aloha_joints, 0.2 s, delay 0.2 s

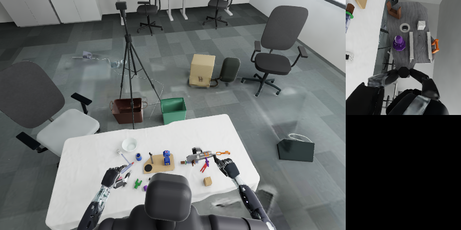R joints -2 -69 8 -97 45 -17 -53, 357 -311 217, 82 56 -6, -2 13 99, 18, tips 17 21 127, 21 69 146, 6 38 86, -11 34 83, -29 33 81. L joints 4 35 -5 -121 -42 -3 1, 326 225 207, 70 -51 -50, 65 16 74, 37, tips -35 5 128, -34 73 145, -11 34 84, 6 36 82, 22 39 80. Camera -67 -34 1186, 63 -3 -78, -5 -100 0
[0.069, 0.603, -0.082, -2.111, -0.725, -0.058, 0.022, 0.39, -0.035, 0.005, 0.128, -0.034, 0.073, 0.145, -0.011, 0.034, 0.084, 0.006, 0.036, 0.082, 0.022, 0.039, 0.080, -0.028, -1.212, 0.133, -1.696, 0.782, -0.290, -0.933, 0.18, 0.017, 0.021, 0.127, 0.021, 0.069, 0.146, 0.006, 0.038, 0.086, -0.011, 0.034, 0.083, -0.029, 0.033, 0.081]

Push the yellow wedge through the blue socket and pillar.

[0.018, 0.668, -0.351, -2.149, -1.309, -0.050, 0.067, 0.35, -0.035, 0.005, 0.128, -0.035, 0.073, 0.145, -0.011, 0.034, 0.084, 0.006, 0.036, 0.082, 0.022, 0.039, 0.080, -0.028, -1.212, 0.133, -1.696, 0.782, -0.290, -0.933, 0.00, 0.017, 0.020, 0.127, 0.021, 0.069, 0.146, 0.006, 0.038, 0.086, -0.011, 0.034, 0.083, -0.029, 0.033, 0.081]
